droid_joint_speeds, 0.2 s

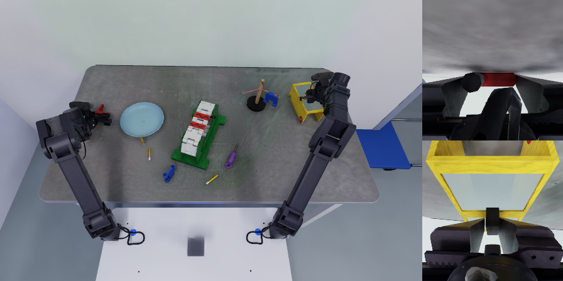R joints -27 139 125 -35 -20 -30, 585 -524 102, 69 8 -72, -16 99 -4, 16. L joints 24 132 73 28 30 15, 542 461 15, 87 -13 -48, 14 99 -3, 64. Camera -166 -34 928, 52 -2 -85, -1 -100 2

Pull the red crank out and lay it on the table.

[0.01, 0.02, 0.07, -0.07, 0.04, 0.01, 0.99, 0.00, 0.00, 0.00, 0.00, 0.00, 0.00, 0.39]
